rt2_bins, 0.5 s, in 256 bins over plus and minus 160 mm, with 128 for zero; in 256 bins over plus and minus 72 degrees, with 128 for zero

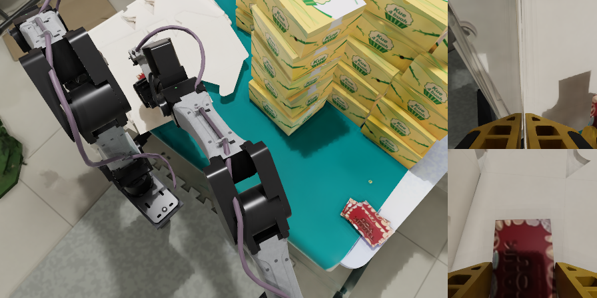R 180 365 91, 13 69 -71, 99 -16 2, 46. L 95 433 91, 32 -10 -94, 90 -29 34, 1. Camera -65 -103 879, 28 28 -92, 70 -71 0

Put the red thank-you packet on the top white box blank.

0 134 164 107 128 127 129 148 128 128 128 128 128 128 255
